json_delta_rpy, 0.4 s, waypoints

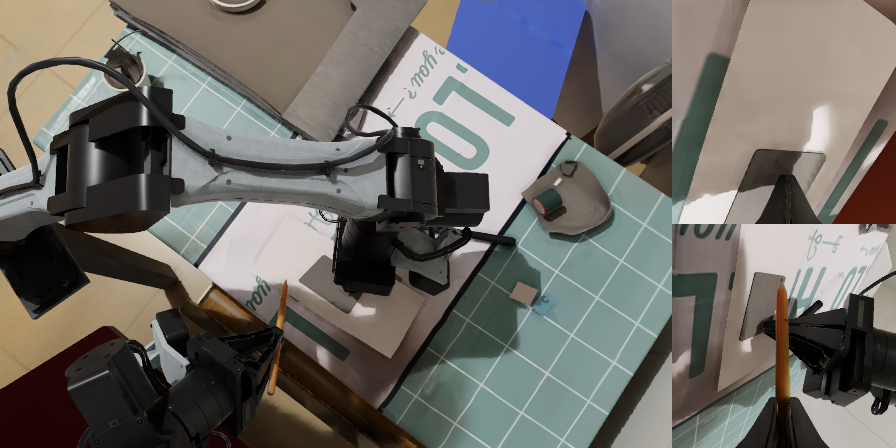R 189 9 101, 80 10 -59, 47 51 73, 7. L 301 8 22, -40 -27 -88, -58 -66 47, 0. Camera 253 -23 822, 9 13 -99, 81 -59 0

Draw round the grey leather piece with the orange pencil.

{"right": {"position": {"x": 2.6, "y": -3.9, "z": -9.9}, "rotation": {"roll": -4.7, "pitch": 1.5, "yaw": 0.3}, "grip": 0.00}, "left": {"position": {"x": 3.5, "y": 1.3, "z": -16.8}, "rotation": {"roll": 1.0, "pitch": 0.6, "yaw": 0.1}}}
